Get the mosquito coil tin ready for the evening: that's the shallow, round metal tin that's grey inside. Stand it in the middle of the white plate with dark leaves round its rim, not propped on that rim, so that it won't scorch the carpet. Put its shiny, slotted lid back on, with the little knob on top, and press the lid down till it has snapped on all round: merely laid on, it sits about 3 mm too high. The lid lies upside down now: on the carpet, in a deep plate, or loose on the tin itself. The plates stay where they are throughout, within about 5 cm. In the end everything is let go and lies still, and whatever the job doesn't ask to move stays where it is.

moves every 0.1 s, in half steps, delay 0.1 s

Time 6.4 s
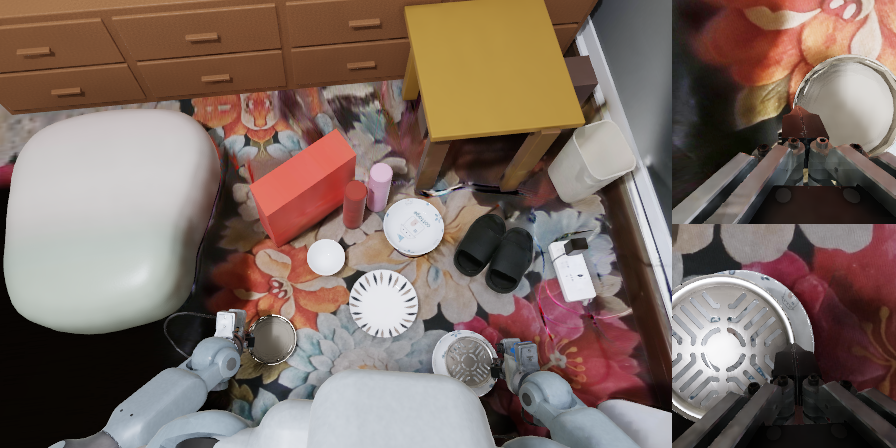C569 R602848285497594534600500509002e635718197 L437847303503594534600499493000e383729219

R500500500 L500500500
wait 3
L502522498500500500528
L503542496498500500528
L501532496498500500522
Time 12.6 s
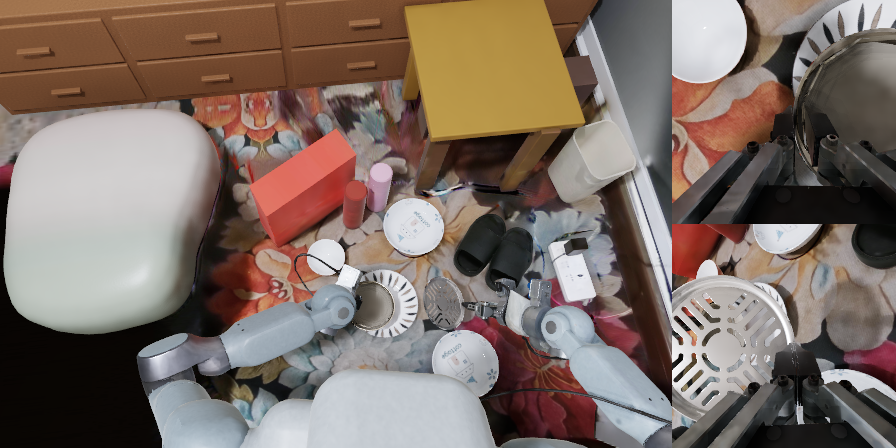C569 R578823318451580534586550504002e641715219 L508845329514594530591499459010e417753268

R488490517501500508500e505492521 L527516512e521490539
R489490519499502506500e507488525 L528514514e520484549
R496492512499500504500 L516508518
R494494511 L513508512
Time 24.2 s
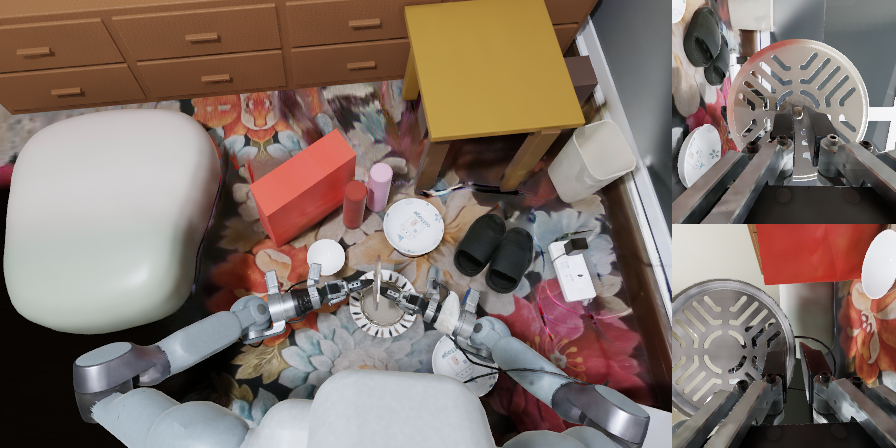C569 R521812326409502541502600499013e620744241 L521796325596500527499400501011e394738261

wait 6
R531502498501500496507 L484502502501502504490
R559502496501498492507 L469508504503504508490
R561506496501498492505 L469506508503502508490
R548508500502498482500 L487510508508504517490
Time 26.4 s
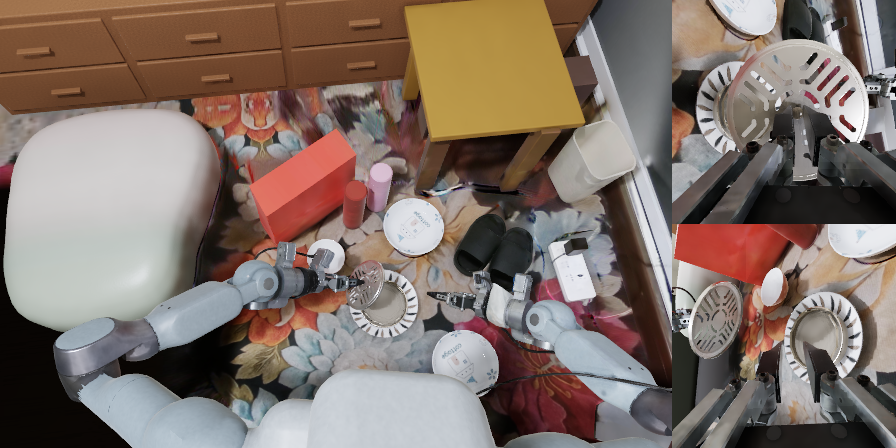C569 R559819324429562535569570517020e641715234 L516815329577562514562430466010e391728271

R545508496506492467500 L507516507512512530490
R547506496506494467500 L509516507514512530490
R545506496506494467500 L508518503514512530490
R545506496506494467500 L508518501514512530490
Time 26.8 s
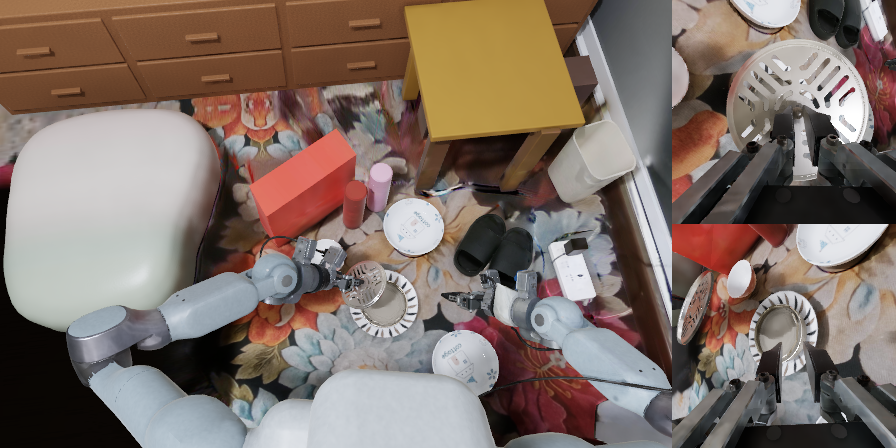C569 R568821323443574535582553523020e643709233 L516820330564576514573447457010e395728277

R545506496506494467500 L508518503512512530490e532494549
R547506496506494467500 L510522501512512530490e539492554
R545506496506494467500 L508528501514512532490
R543506496506494471500 L513544492512510528490
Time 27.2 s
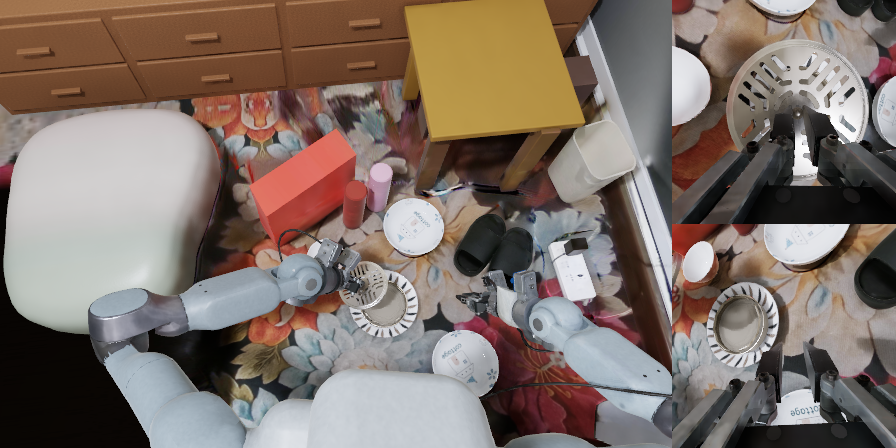C569 R579823323461585537591529528020e645706232 L516825331546587518579470446010e402729285

R535506496505494474500 L515550490509510523490
R531506498503496478500 L508548489507506521490e547502538
R514502498502498488500 L503528496505502511490e528484536
R512500500501498490500 L502520498503504508490
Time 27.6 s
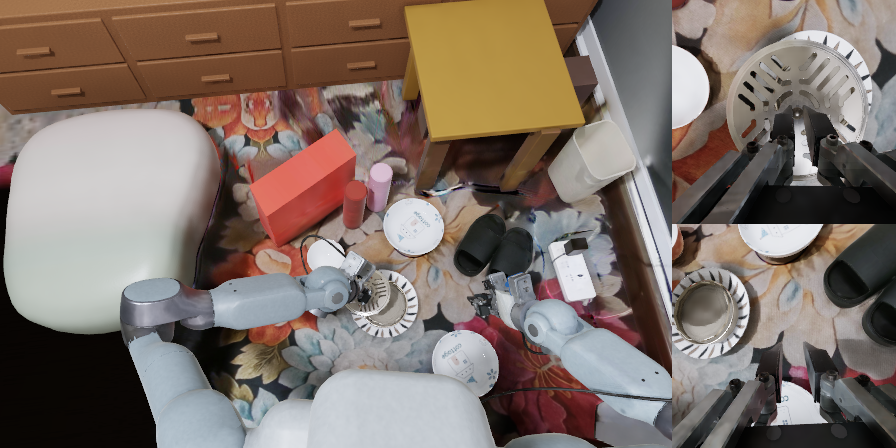C569 R585825322475589538594513532020e645704231 L519834328533592521579485440010e412732291

R518502498502498488500 L500522502505504511490
R518502498501498490500 L507522493505504511490
R514502498501498492500 L503520494503502508490e525492521
R514502500501498492500 L501518494501502506490e523486525
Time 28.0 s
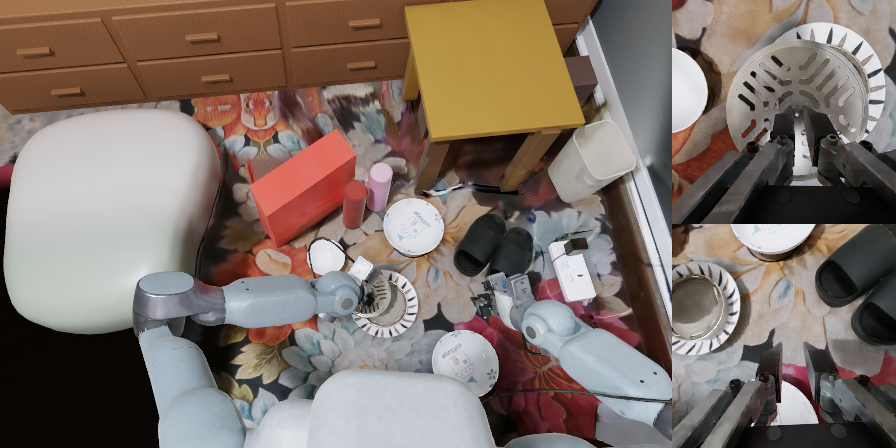C569 R588825322480590539594506533020e645704232 L520839327527594523578493438010e417732295

R512502500501500492500 L498512502503502506490
R512502500501500492500e503490508 L500512502503500506490
R508502497501498494500e503490510 L504514499503502506490
R510500499503498494500 L504512497e522490519
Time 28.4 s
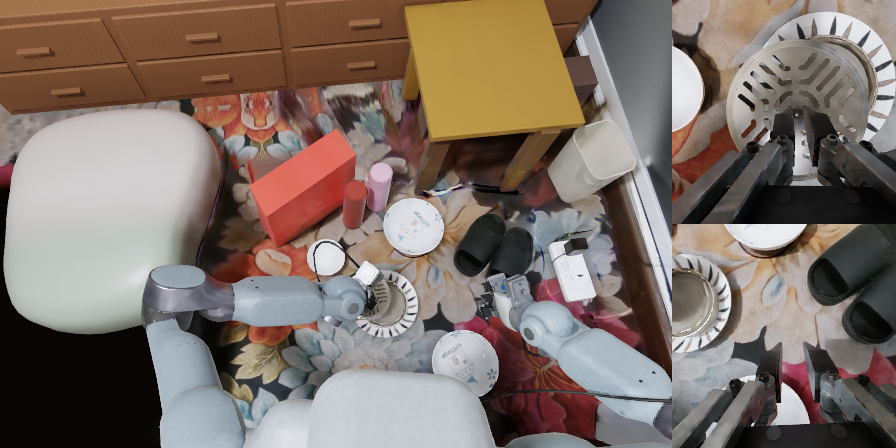C569 R590826322484591539594502534020e645704232 L520841327523594525577498437010e421731298

R510500501 L500508498e512488516
R504500501 L497500508
L497498506
L499498504
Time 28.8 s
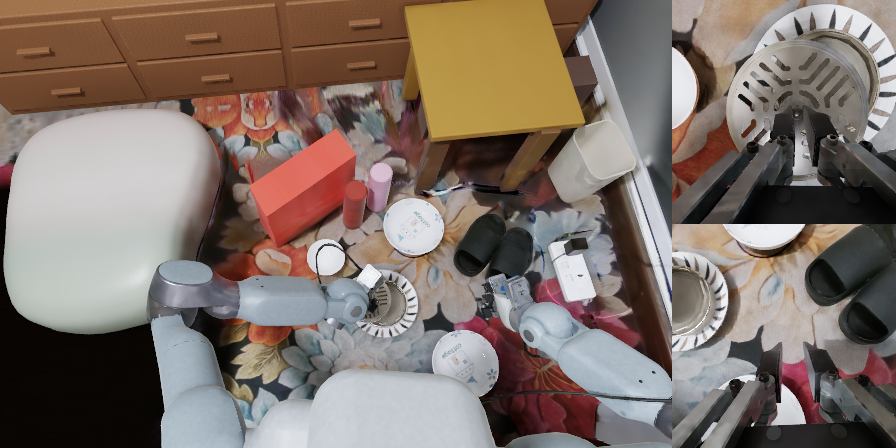C569 R591825322485590540594500535020e645703232 L520843326522594524577498436010e423730300

L499498504
L499498504
L499498504
L499498504
L499498504
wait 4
L529510498
L553520497
L547518492
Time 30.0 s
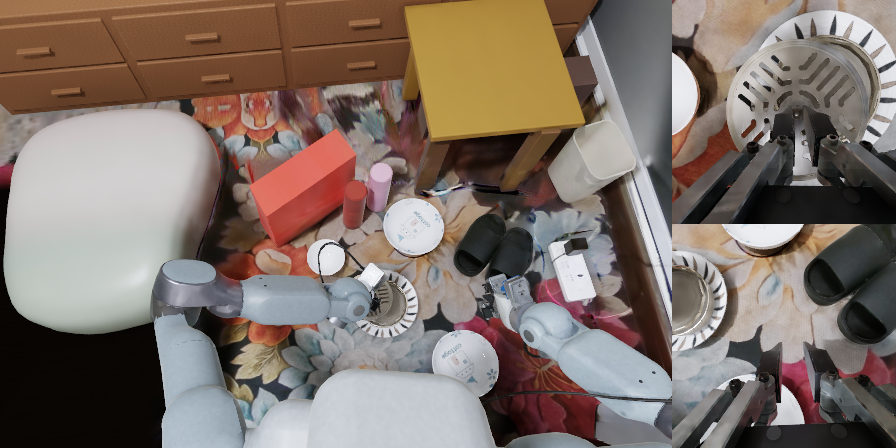C569 R591825322486590540594499535020e645703232 L526844327523594525577498436010e427731300

L531522494
L527526497
L529524494e539508507
L515516496e525500509
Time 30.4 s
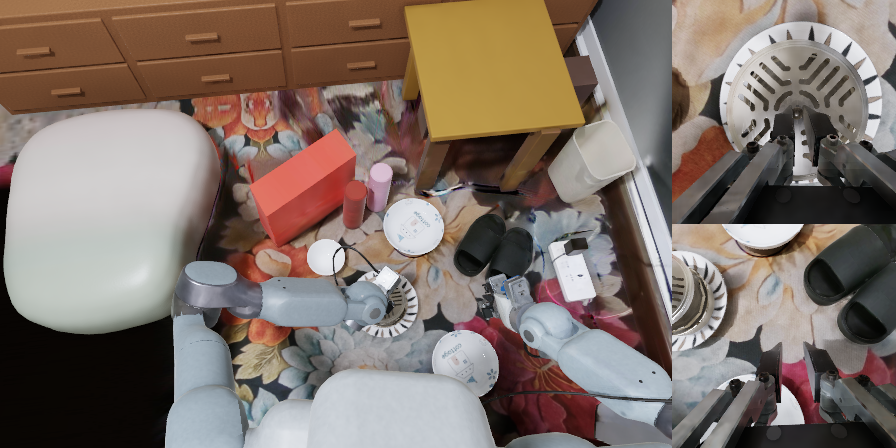C569 R591825322486590540594499535020e645703232 L532847326523594525577498436010e434734301

L502516500
L500518502
L500520498
L501516494
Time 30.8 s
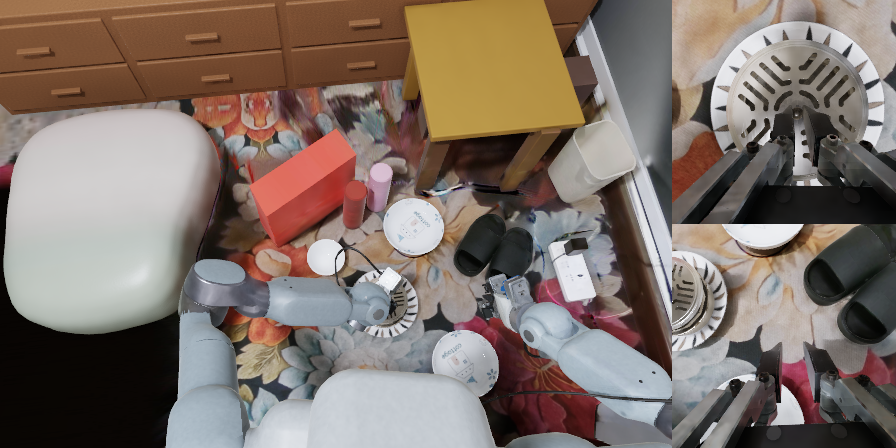C569 R591825322486590540594499535020e645703232 L533850326523594525577498437010e437735302

L501514494
L501514496
L501516496
L499518496
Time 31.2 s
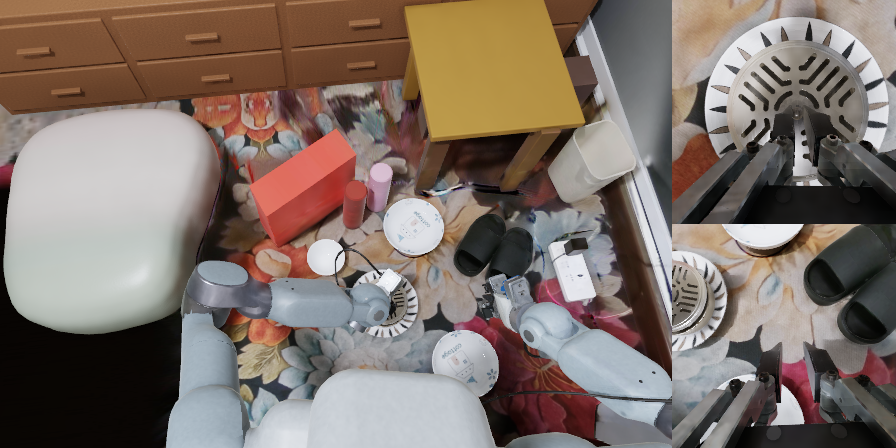C569 R591825322486590540594499535020e645703232 L533853326523594525577498436010e438736301

L497514496
L495508495
L495508495
L497508496
L497508496
L495508495
L495508495
L495508495
L497506496
L497506496
L495508495
L495508495
L497506496
L495508495502500502490
L495510495503500504490
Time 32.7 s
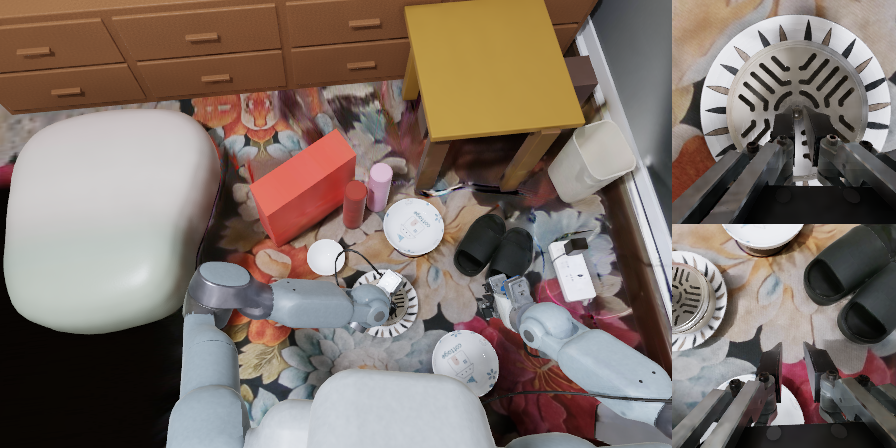C569 R591825322486590540594499535020e645703232 L533854326523594525577498436010e438736301

L495510493
L495508493
L495508495
L495508495
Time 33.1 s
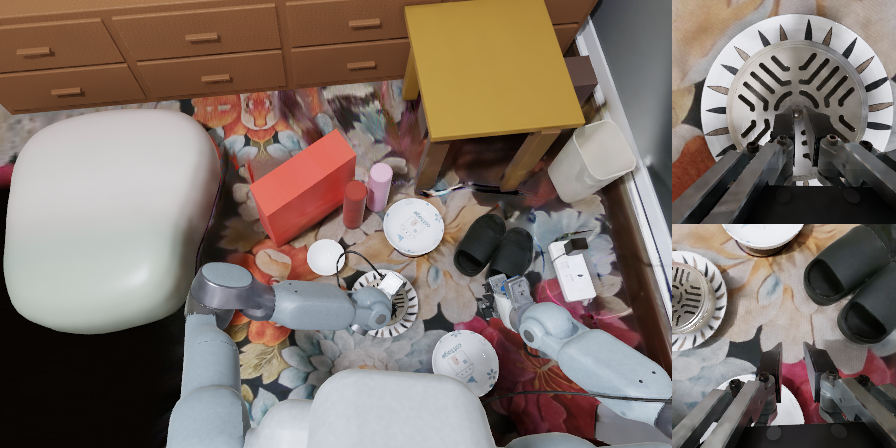C569 R591825322486590540594499535020e645703232 L533854326522594527577500436010e439737301

L495506495
L495506495
L495506495
L495506495
L495506495
L495506495
L495506495
L495506495
L495506495
L495506495500500500521
L495506495500500500521
L495506495500500500517
L501506490498500500506
L502506488
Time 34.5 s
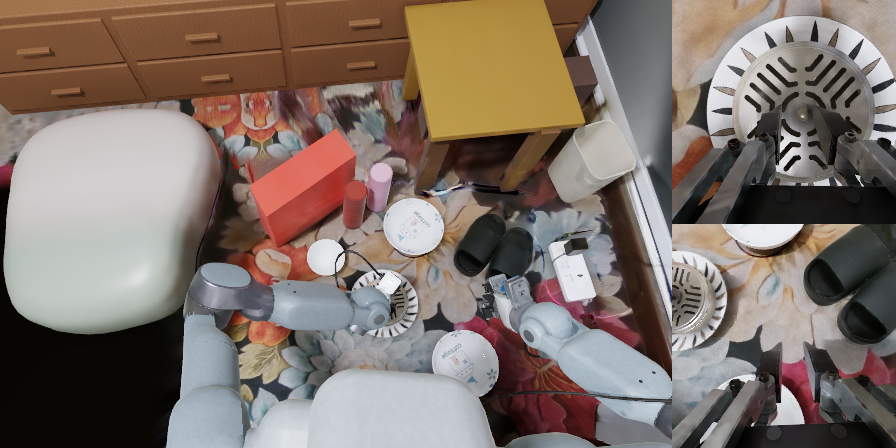C569 R591825322486590540594499535020e645703232 L533854327522593528577501437028e438736301

L502506488
L502506488
L502506488
L495468489
L489430492
L470412510
L457416521
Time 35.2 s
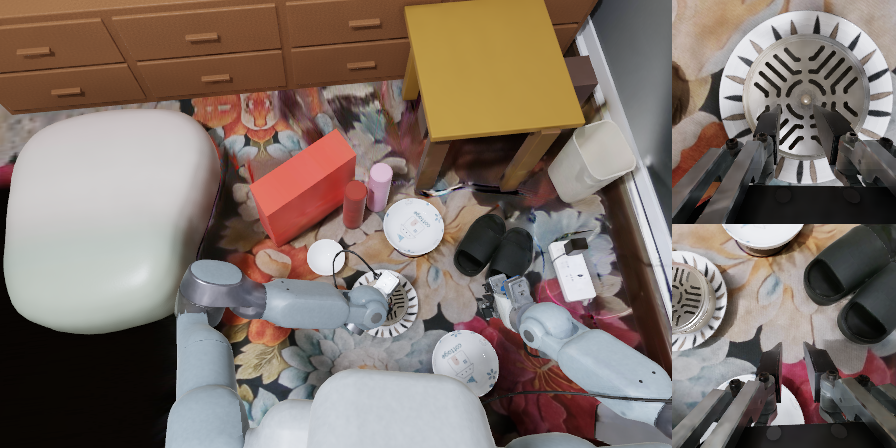C569 R591825322486590540594499535020e645703232 L529847326521594527578501437030e433733301

L439430520
L441430520
L468454512
L497480504
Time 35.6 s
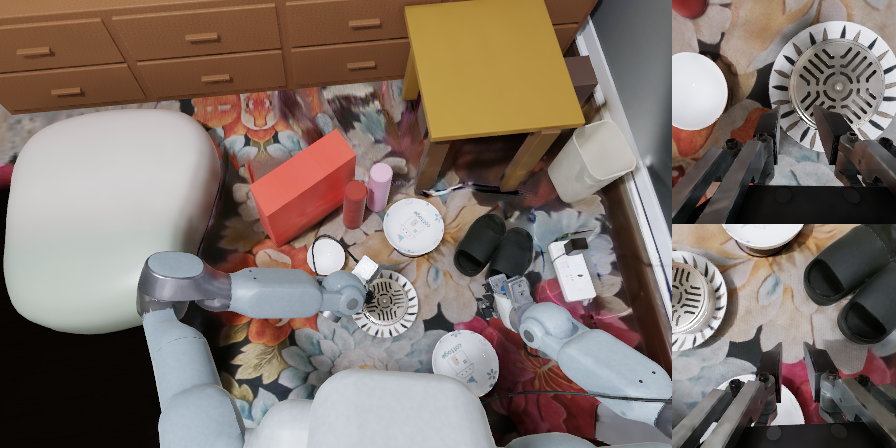C569 R591825322486590540594499535020e645703232 L516834331521594527578501437030e420724302

L511494493
L506496497
L506496497
L506496497
L504496497
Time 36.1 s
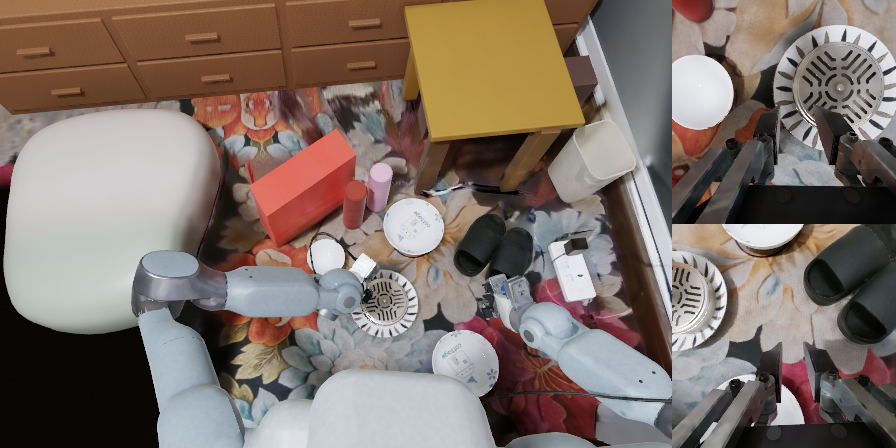C569 R591825322486590540594499535020e645703232 L516833331521594527578501437030e418723302

L502498498
hold
hold
hold
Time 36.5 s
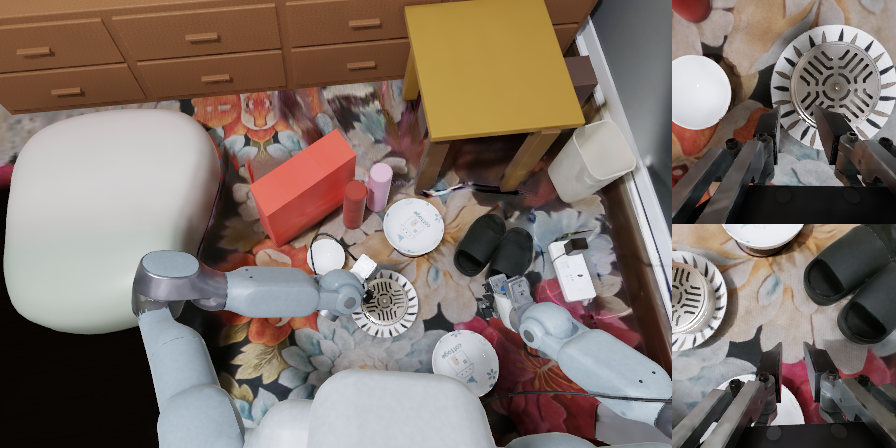C569 R591825322486590540594499535020e645703232 L516833330522594527577500437030e419723302

hold
hold
hold
hold
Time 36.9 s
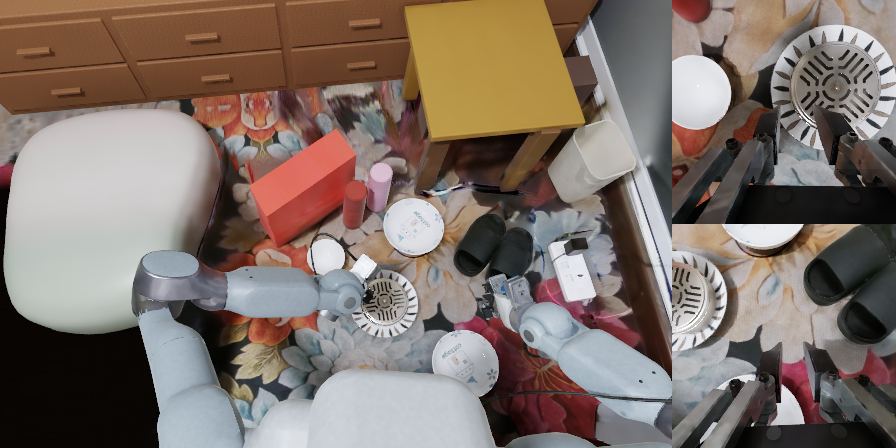C569 R591825322486590540594499535020e645703232 L516833330522594527577500437030e419723302

hold
hold
hold
hold
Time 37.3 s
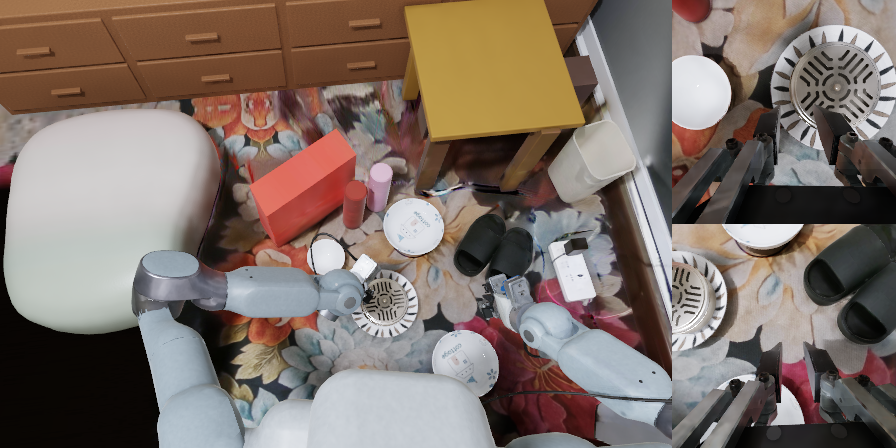C569 R591825322486590540594499535020e645703232 L516833330522594527577500437030e419723302

hold
hold
hold
hold
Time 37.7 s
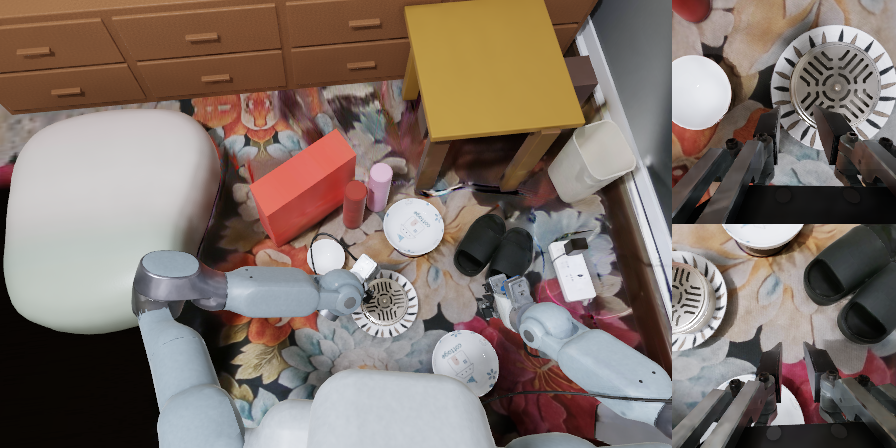C569 R591825322486590540594499535020e645703232 L516833330522594527577500437030e419723302

done
